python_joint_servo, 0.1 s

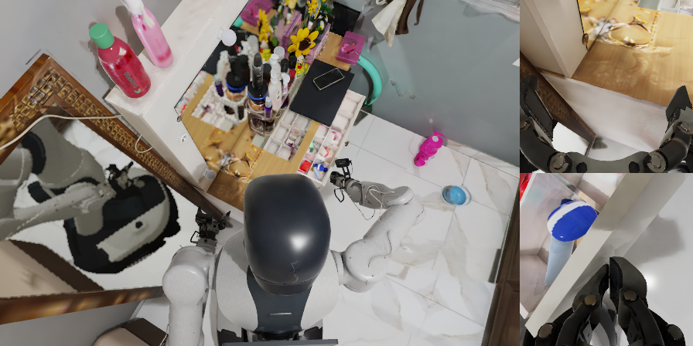R joints -12 -42 -55 -67 31 -17 -18, 438 -340 59, 58 37 -73, 17 -93 -33, 0. L joints 139 -82 -90 -114 87 -6 19, 253 239 224, 96 -15 -25, -15 -99 0, 121. Camera 29 34 1449, 30 0 -95, -3 -100 -1
right.servo_j([-0.201, -0.739, -0.967, -1.165, 0.548, -0.293, -0.309])
right.gripper.move(0.000)
left.servo_j([2.419, -1.440, -1.577, -1.996, 1.524, -0.098, 0.339])
left.gripper.move(0.121)

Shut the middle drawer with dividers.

right.servo_j([-0.216, -0.790, -0.903, -1.163, 0.567, -0.247, -0.281])
